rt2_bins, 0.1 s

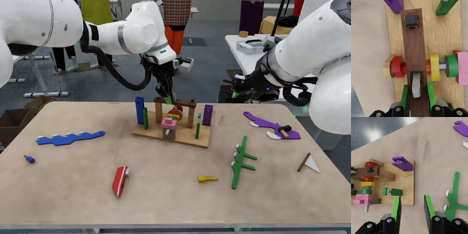R 443 -216 244, 62 14 -77, -19 -93 -32, 36. L 592 8 137, -7 -25 -97, -97 26 0, 26. Camera -75 5 557, 79 -3 -61, -2 -100 2

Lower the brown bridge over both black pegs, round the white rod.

0 128 128 128 128 128 128 149 128 128 128 128 128 128 254
